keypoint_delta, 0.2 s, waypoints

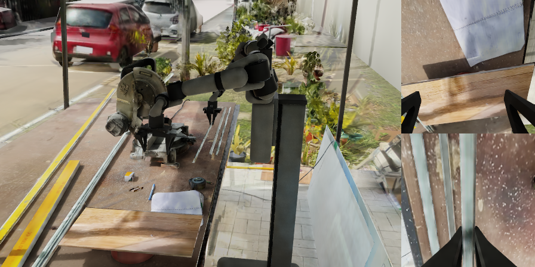R 65 773 2292, -4 99 -14, -98 -1 18, 12. L -164 577 1404, -3 100 -8, 96 1 -29, 89. Camera 853, 0 34 94, 100 0 0

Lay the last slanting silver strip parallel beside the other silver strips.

R501517525489500503512501498 L500500500504500500495500502
